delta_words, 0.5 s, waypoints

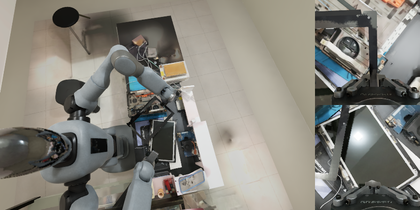R -18 1005 -48, 19 95 25, 81 -1 -58, 0. L 58 1079 328, 1 100 1, 70 -2 71, 14. Camera 1165, 0 96 29, 100 0 0

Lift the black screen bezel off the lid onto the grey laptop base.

R left 1 away 1 tipaway 0 L left 4 down 1 away 68 cw 21 tipright 1 close 14
